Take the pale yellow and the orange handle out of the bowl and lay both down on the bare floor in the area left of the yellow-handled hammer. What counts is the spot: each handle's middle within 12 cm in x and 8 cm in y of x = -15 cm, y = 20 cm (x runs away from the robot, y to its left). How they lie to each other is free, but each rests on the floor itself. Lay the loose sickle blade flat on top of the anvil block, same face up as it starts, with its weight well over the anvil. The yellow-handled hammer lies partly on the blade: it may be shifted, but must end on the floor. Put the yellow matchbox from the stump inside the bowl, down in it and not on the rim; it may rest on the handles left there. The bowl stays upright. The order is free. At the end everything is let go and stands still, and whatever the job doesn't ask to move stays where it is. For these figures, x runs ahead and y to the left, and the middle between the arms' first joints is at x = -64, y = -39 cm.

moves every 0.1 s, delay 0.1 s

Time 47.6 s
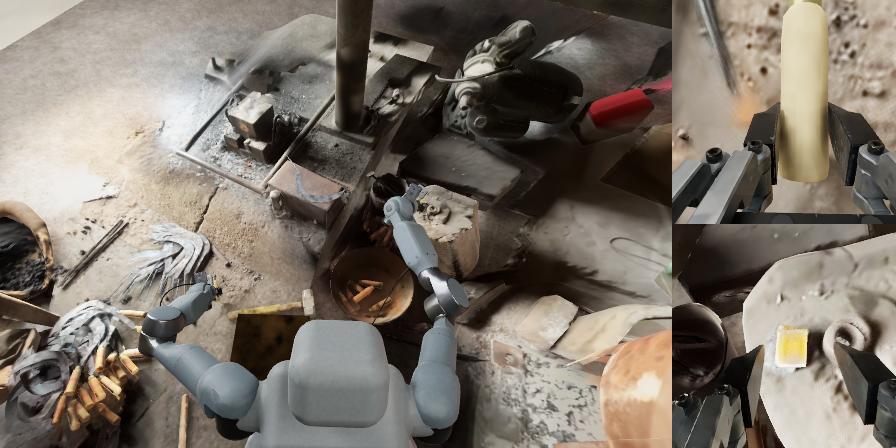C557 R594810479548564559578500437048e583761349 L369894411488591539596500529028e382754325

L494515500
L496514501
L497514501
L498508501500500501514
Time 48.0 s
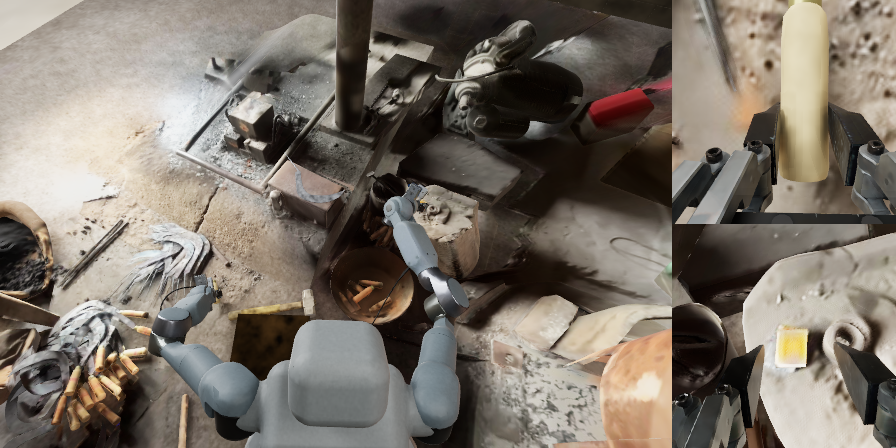C557 R594810479548564559578500437048e583761349 L368900411488591539595500531028e385760327

L497502501500500501514
L497499501500500500513
hold
hold
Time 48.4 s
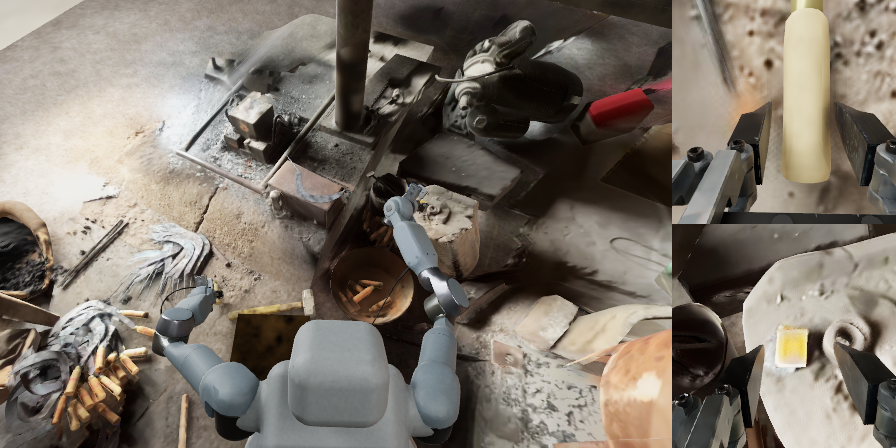C557 R594810479548564559578500437048e583761349 L368901411487591539595500531040e387761327

hold
hold
L500492499
L501484498
L505470497
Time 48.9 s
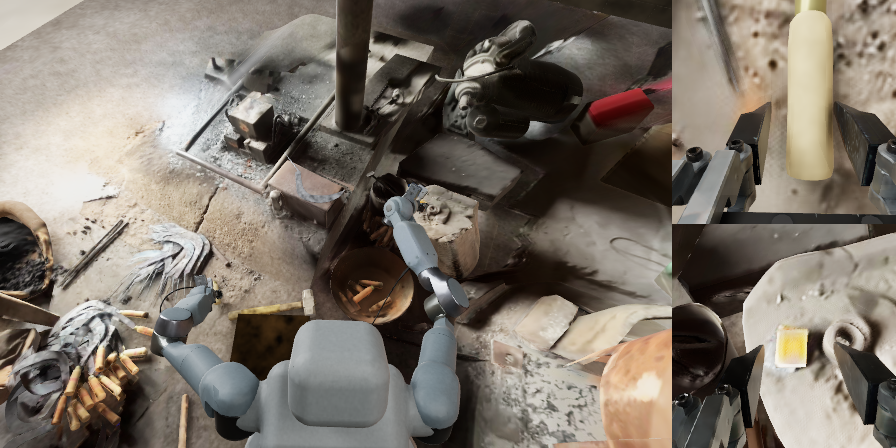C557 R594810479548564559578500437048e583761349 L367899411487591539595501531040e385759326

L511460496
L523451499
L533448501e477472475
L543449507e483479477
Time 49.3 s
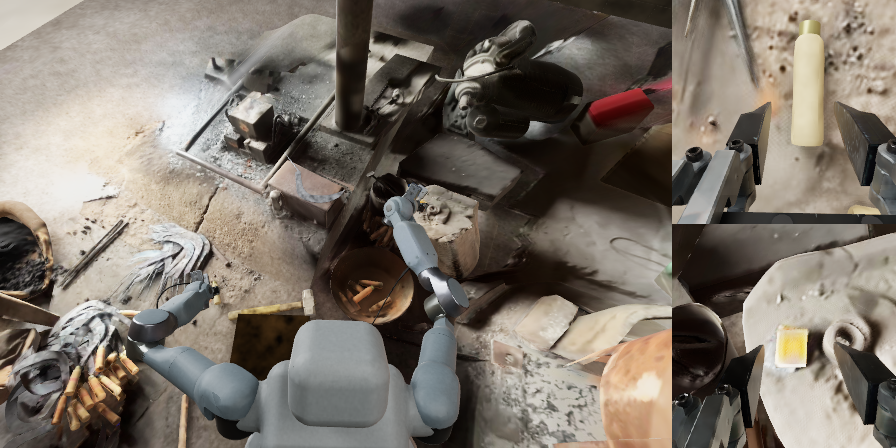C557 R594810479548564559578500437048e583761349 L368883409485591538595503532040e376747320

L546450510
L548453510
L547455510
L531473507
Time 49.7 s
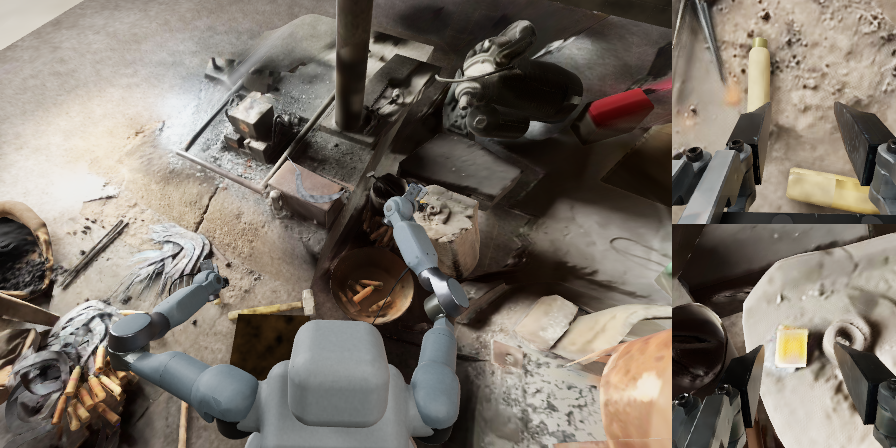C557 R594810479548564559578500437048e583761349 L384864411486591538595502532040e371740314

L515490504
L501500498
L500501498
L501501498
L501501498
hold
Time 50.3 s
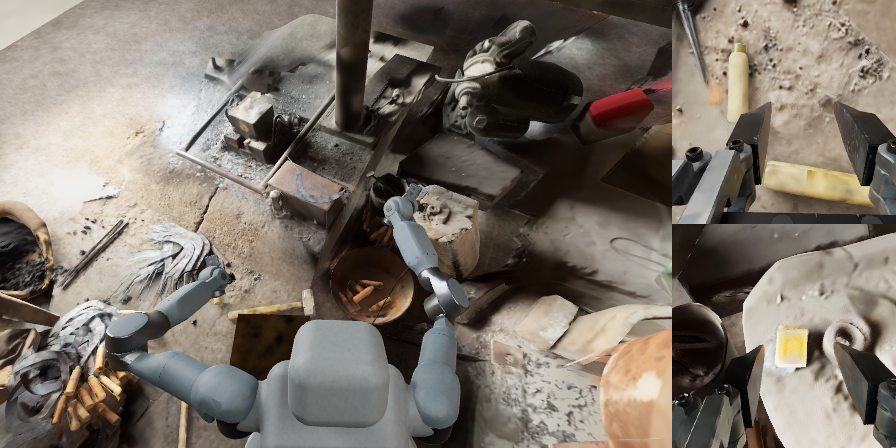C557 R594810479548564559578500437048e583761349 L389859412487591539595500531040e370739314

hold
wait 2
L514496503501503500500
L529493506501507500500
L526493506501506499500
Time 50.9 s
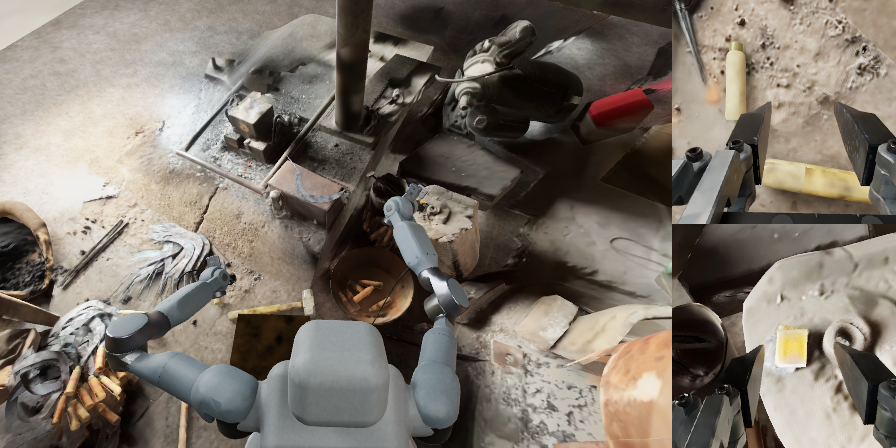C557 R594810479548564559578500437048e583761349 L392859412488591539596500528041e370739314

L527493506501506499500
L529492507502508500500
L537491508502509500500
L539493505501509499500
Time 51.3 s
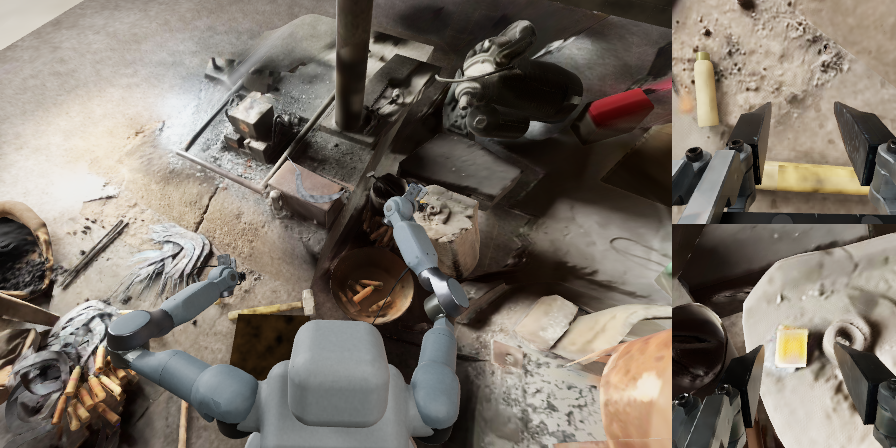C557 R594810479548564559578500437048e583761349 L403856414492590542598500519041e371739316

L539494504501508499500
L538494503502508499500e504508505
L539495502502510499500e504509503
L540497501502511499500
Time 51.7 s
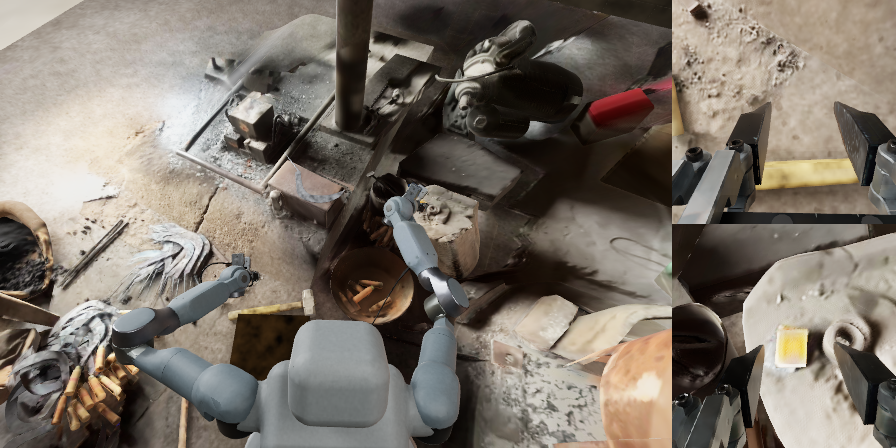C557 R594810479548564559578500437048e583761349 L418854414498590544600499507041e373740318

L539497501502511499500
L539498499502511499500
L538500498502511499500
L539500497502511499500
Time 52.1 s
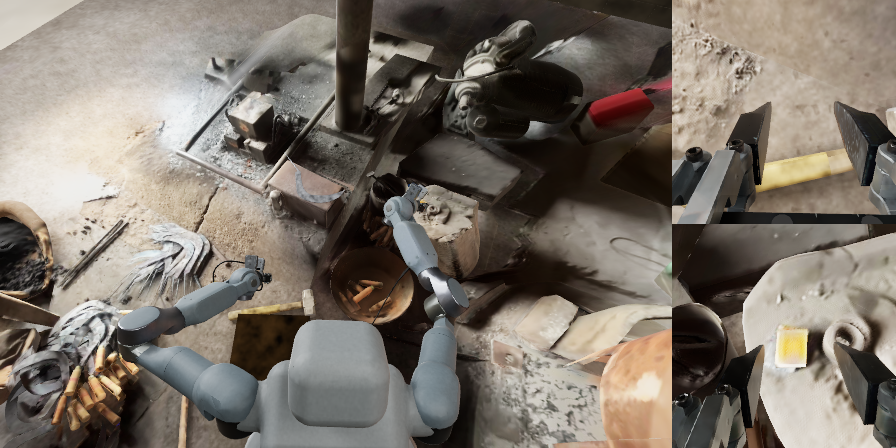C557 R594810479548564559578500437048e583761349 L432853414506588547600498492041e374742321

L538500497502511499500
L539501496501511499500
L538501496501510499500
L538500496502511500500
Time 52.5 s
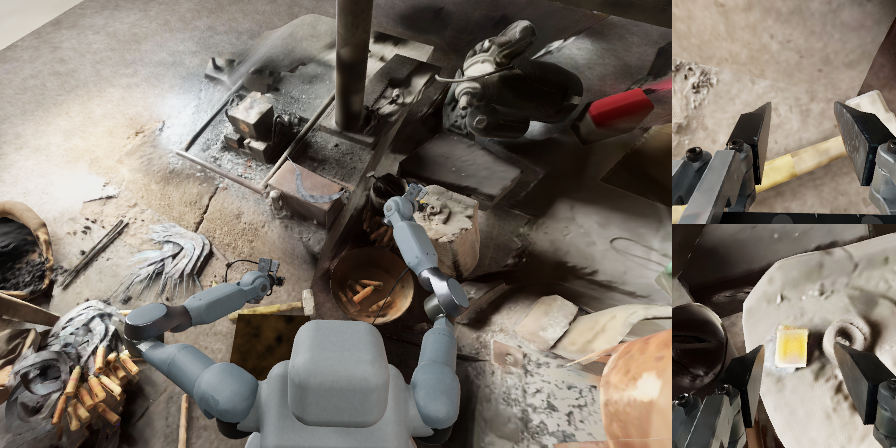C557 R594810479548564559578500437048e583761349 L447853412514587547597497477041e377744324

L538500496502511500500
L538501496501510499500
L538500497502510499500e509510509
L538500497502511499500e510510509
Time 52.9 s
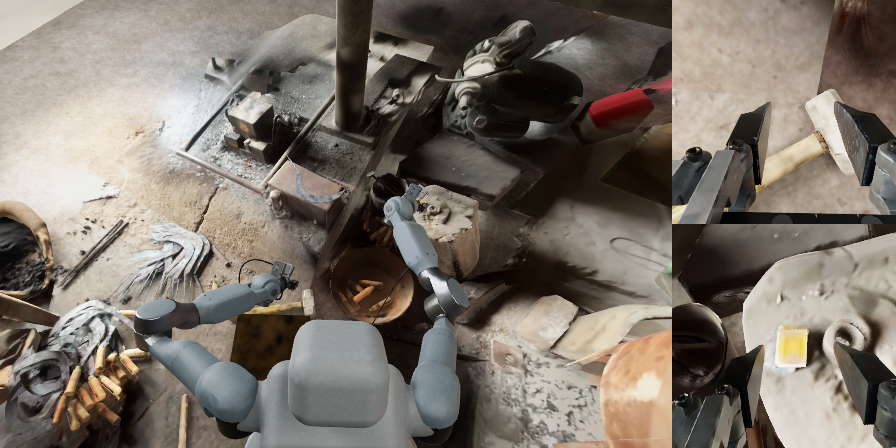C557 R594810479548564559578500437048e583761349 L461854410521586547593498464041e381747328

L538500496501510499500
L537500497502510499500
L538500497502510499500
L535501497502510500500
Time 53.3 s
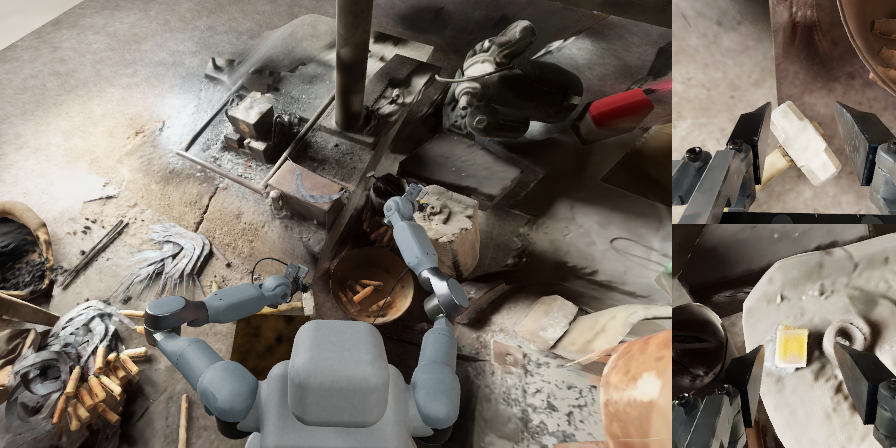C557 R594810479548564559578500437048e583761349 L476854407529585545587497450041e385750332

L535501499502510500500
L535503498502510500500
L535503498502510500500
L534505498502511499500
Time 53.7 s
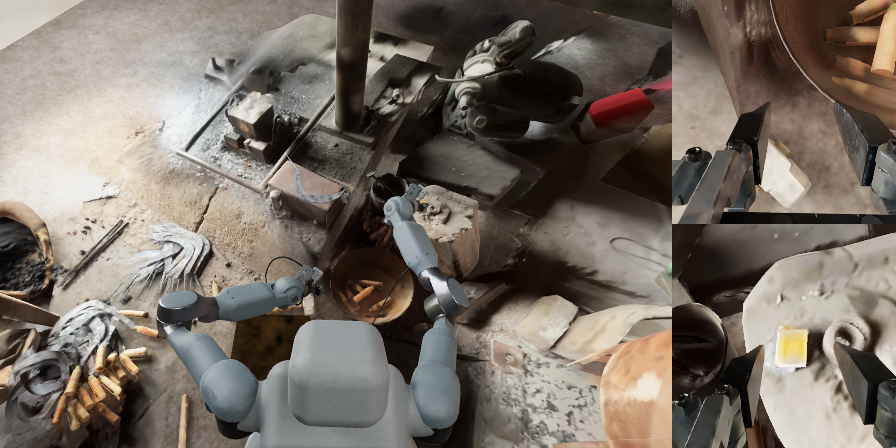C557 R594810479548564559578500437048e583761349 L491855405535583543579498438041e391752337

L534507499502511499500
L531509500502509500500
L532512501501507500500
L532516501501505500500
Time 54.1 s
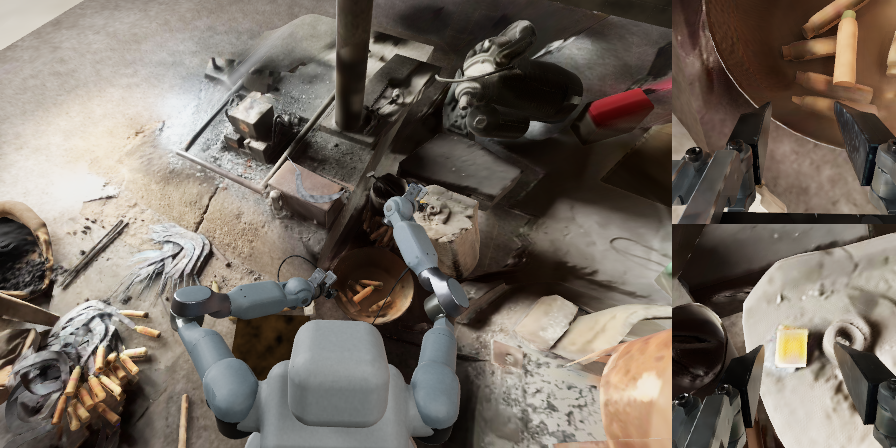C557 R594810479548564559578500437048e583761349 L505858404542582539569499428041e399755343

L530517501501504500500
L527520500501504500500
L523520502501503500500
L518519501500502501500
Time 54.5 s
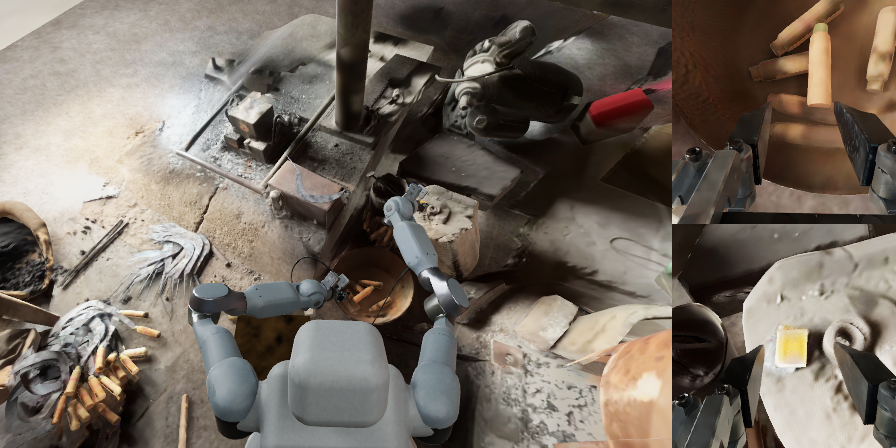C557 R594810479548564559578500437048e583761349 L517864403545581538564500423041e408760347

L514515502500502501500
L509509503
L507508502501501500500
L508507501
